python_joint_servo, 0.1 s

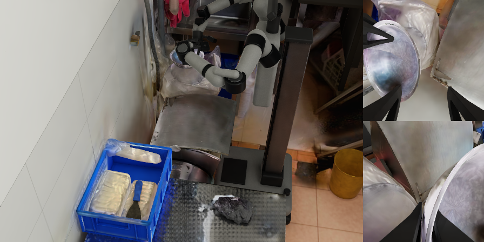R joints -54 70 -61 -110 -10 -46 -44, 396 -99 221, -7 66 -75, 40 71 58, 9. L joints -51 67 -38 -123 8 -35 -77, 406 71 324, -10 -50 -86, -32 84 -45, 54. Torso joints 600. Base. Camera 115 1875 1627, 13 -72 -69, -98 -18 0
right.servo_j([-0.944, 1.226, -1.068, -1.923, -0.175, -0.808, -0.763])
right.gripper.move(0.009)
left.servo_j([-0.883, 1.178, -0.658, -2.139, 0.143, -0.605, -1.344])
left.gripper.move(0.054)
torso.move(0.600)
base.move(0.000, 0.000, 0.000)

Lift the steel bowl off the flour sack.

right.servo_j([-0.943, 1.226, -1.067, -1.935, -0.193, -0.810, -0.753])
right.gripper.move(0.000)
left.servo_j([-0.884, 1.178, -0.658, -2.137, 0.143, -0.605, -1.344])
